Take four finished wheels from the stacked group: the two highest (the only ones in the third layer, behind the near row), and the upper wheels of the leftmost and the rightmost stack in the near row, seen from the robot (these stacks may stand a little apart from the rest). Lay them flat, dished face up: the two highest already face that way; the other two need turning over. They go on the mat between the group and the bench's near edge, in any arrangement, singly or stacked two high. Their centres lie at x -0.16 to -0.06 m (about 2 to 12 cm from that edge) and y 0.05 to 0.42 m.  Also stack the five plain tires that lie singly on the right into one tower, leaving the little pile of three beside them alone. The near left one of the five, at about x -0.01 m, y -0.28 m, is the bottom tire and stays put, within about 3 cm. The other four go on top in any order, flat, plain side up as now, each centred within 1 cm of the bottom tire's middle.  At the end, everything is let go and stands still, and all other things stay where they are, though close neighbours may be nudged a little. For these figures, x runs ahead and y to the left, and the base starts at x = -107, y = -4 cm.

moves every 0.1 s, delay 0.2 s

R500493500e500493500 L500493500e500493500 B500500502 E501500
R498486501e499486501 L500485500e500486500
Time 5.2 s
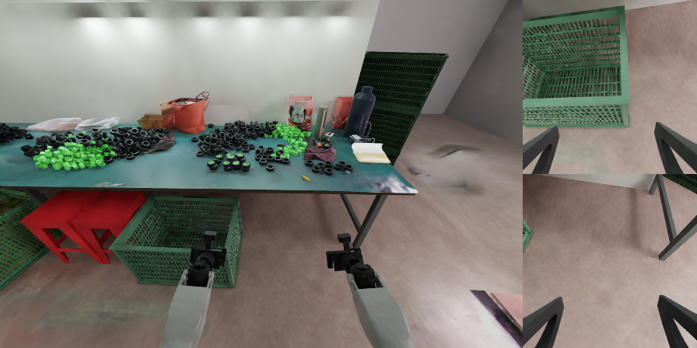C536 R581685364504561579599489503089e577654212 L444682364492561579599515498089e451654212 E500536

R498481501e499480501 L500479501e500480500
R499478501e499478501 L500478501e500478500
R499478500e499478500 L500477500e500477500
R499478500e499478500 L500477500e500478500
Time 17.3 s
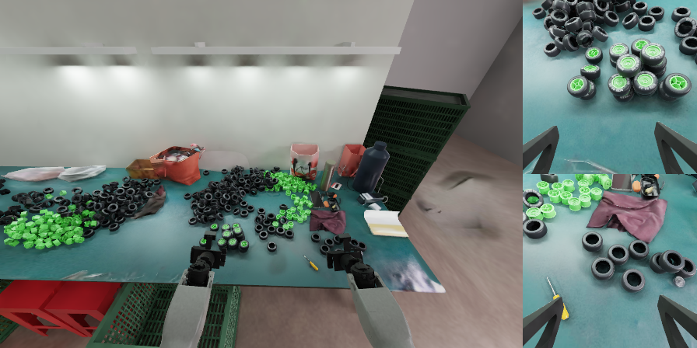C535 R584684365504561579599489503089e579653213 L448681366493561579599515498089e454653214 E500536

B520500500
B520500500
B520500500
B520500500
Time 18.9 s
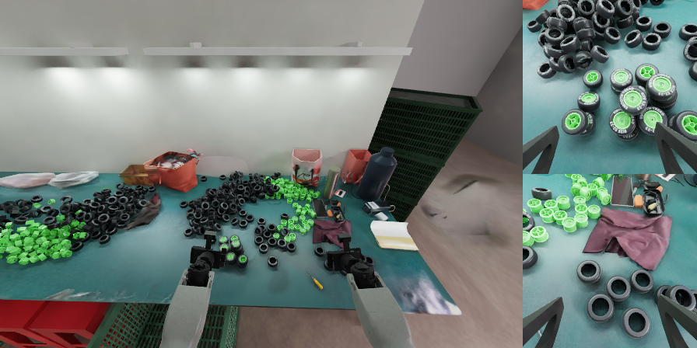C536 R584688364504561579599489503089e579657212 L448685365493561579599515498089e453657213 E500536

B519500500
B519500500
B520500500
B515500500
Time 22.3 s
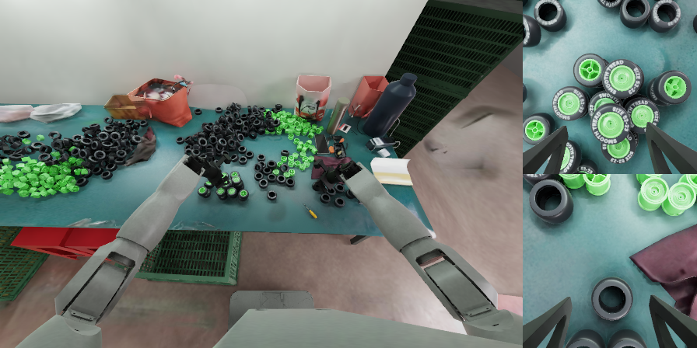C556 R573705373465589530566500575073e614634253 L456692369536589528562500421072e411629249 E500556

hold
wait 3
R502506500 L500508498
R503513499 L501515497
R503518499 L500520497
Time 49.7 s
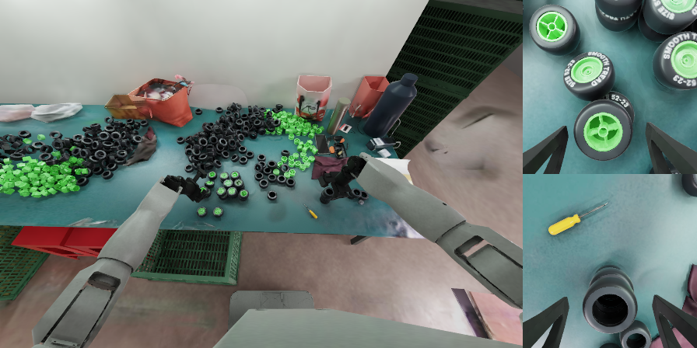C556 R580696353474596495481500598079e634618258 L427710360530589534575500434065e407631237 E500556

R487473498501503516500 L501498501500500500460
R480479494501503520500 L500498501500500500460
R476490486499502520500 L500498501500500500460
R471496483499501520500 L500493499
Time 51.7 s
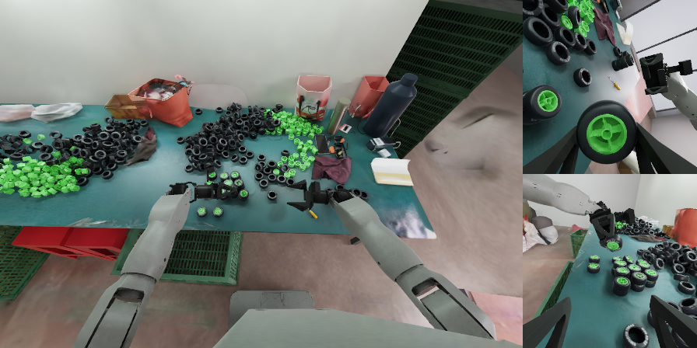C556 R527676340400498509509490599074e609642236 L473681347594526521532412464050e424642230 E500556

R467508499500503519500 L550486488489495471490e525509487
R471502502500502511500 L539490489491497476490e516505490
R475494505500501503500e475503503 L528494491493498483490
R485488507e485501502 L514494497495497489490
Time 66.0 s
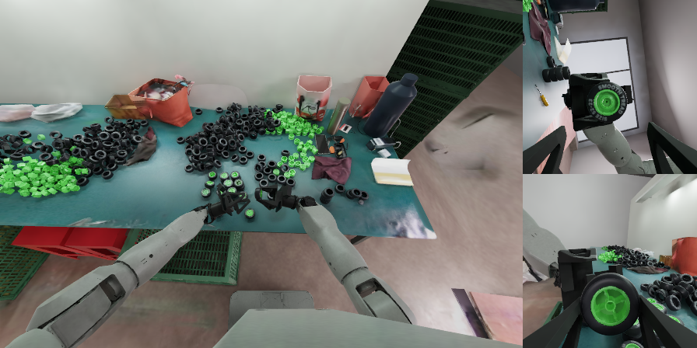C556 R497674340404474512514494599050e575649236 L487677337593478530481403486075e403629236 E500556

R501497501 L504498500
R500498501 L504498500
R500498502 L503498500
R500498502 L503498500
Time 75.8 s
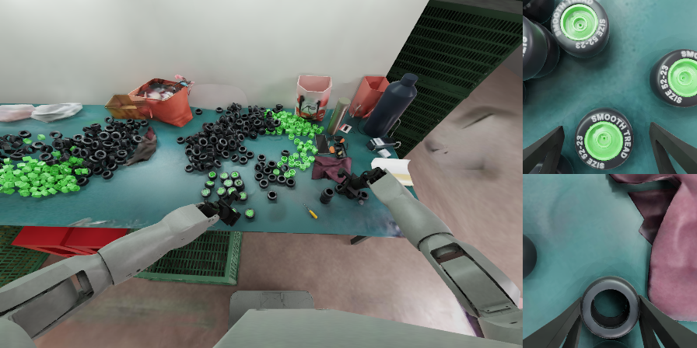C556 R603716369461589523552501585050e621629255 L467714335528589535577501436079e390616240 E500556

R500498501 L467454485
R500493501 L455455479
R500489501 L449460475
R500478500 L457469476e467453479
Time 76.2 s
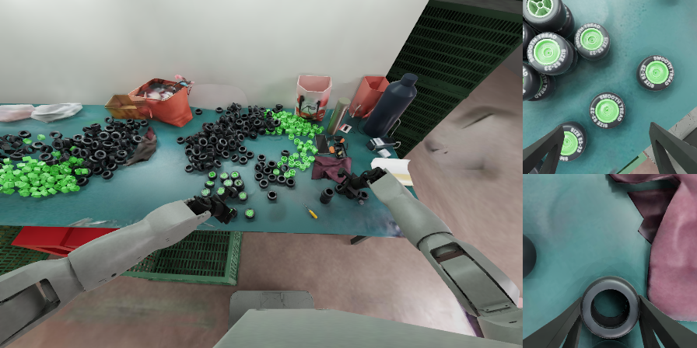C556 R603716369461589523552501586050e621629255 L462697332530589536577500436079e381607236 E500556

R501470499 L463475479e473458482
R496460493 L475482487
R489453487 L484487494
R477454480 L494492496
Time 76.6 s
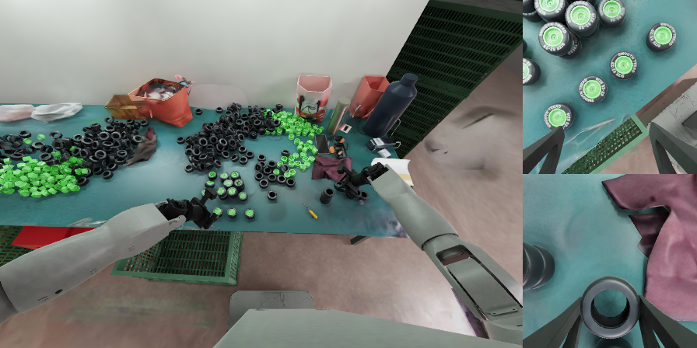C556 R600707370460589523551501586050e624628253 L446687323527590535577501437079e370592229 E500556

R471459475 L497495496
R466468471 L497497499
R462474469 L497497499
R471495476 L499498499
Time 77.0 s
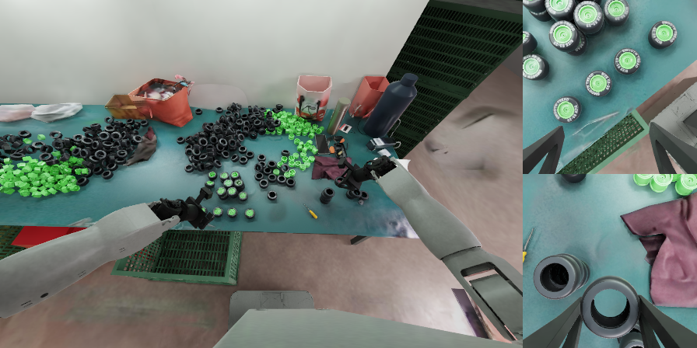C556 R592688363461589524552500585050e632627244 L444684322527589536577502437079e368588227 E500556

R481513484 L499498499
R494519493 L499498499
R497516495 L499498499
R500510499 L499498499
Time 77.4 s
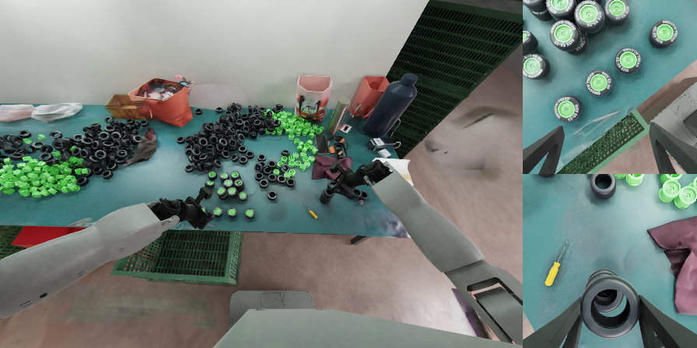C556 R582687355461589524552500586050e632629238 L444684322527589536577502437079e368588227 E500556

R501506501 L498498499
R501504501 L499499500
R500502501
hold
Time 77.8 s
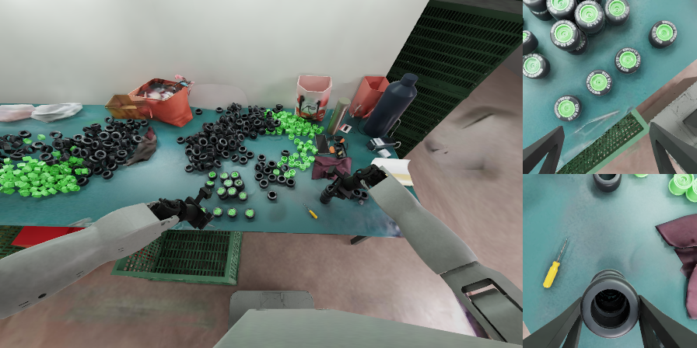C556 R581691354461589523552501586050e631630238 L444684322527589536577502437079e367588227 E500556

hold
hold
hold
R501499500501500500531
R501499500500500500531
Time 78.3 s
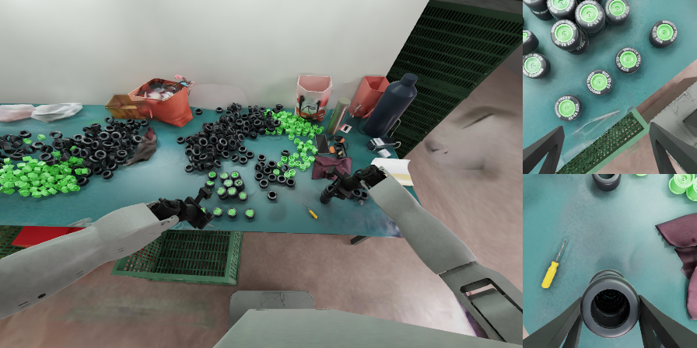C556 R581692354461589523552501586050e630630238 L444684322527589536577502437079e367588227 E500556

R500500499500500500527
R500499499500500500508
R500494499
R500490499
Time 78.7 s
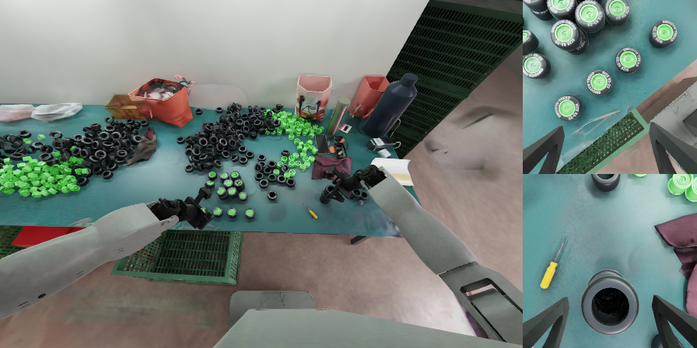C556 R581692355461589524552500586078e630630238 L444684322527589536577502437079e367588227 E500556

R501481498
R502473498
R512467484
R519465470
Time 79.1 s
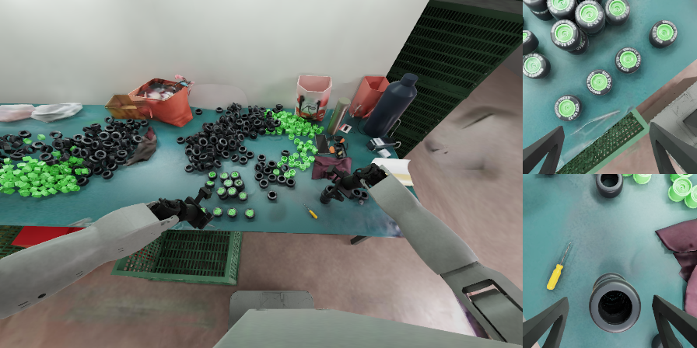C556 R580687354460589523551500586079e632629237 L444684322527589536577502437079e367588227 E500556

R521477463
R517489465
R510496475
R504497483
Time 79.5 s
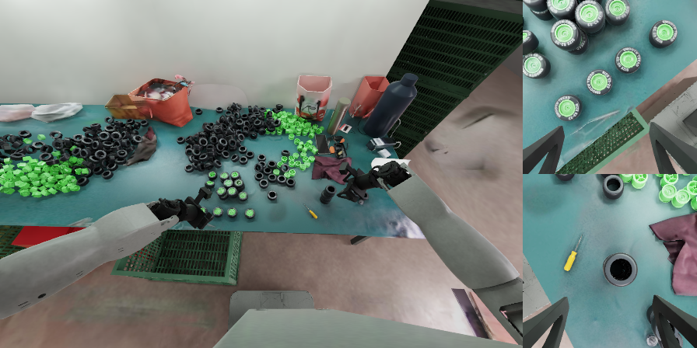C556 R587674346460588525552499586079e641625229 L444684322527589536577502437079e367588227 E500556

R503498490
R503497495
R502498497
R502499498
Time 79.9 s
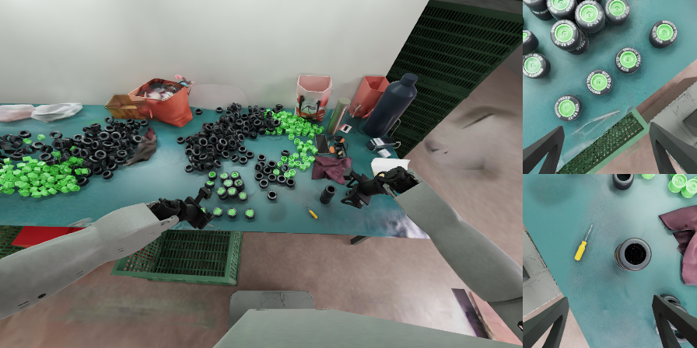C556 R588674340460588524551500586079e644623224 L444684322527589536577502437079e367588227 E500556

R501499498
R501499498
R501499499
hold
R501499499
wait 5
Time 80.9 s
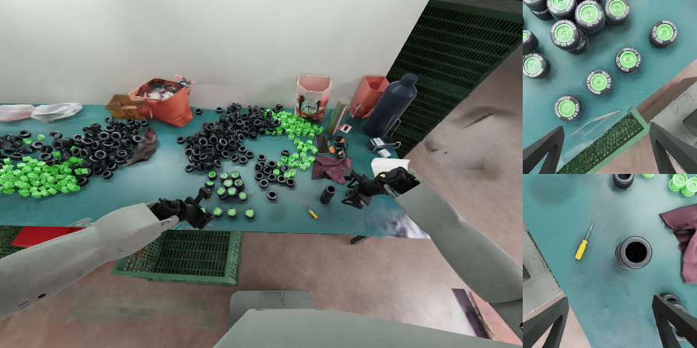C556 R588674339460589524551500586079e644623224 L444684322527589536577502437079e367588227 E500556

hold
hold
hold
hold
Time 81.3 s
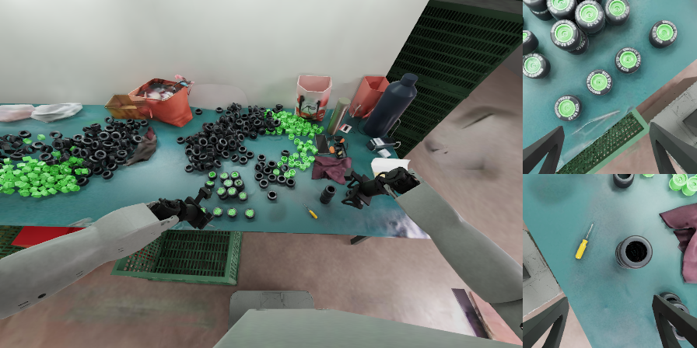C556 R588674339460589523551500586079e644623224 L444684322527589536577502437079e367588227 E500556

hold
hold
hold
hold
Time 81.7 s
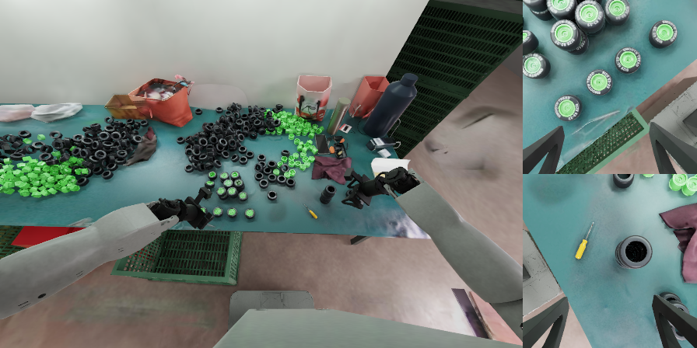C556 R588674339460589523551500586079e644623224 L444684322527589536577502437079e367588227 E500556

hold
hold
hold
hold
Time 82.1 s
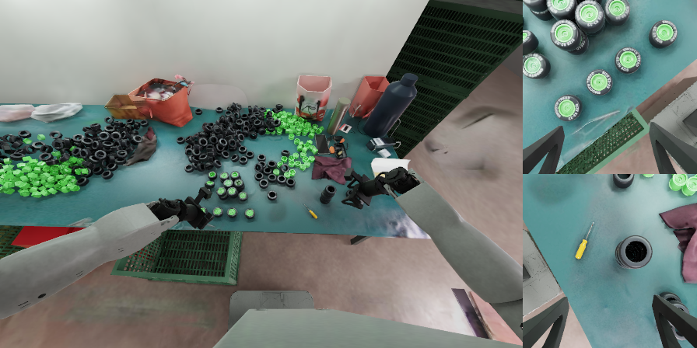C556 R588674339460589523551500586079e644623224 L444684322527589536577502437079e367588227 E500556

done
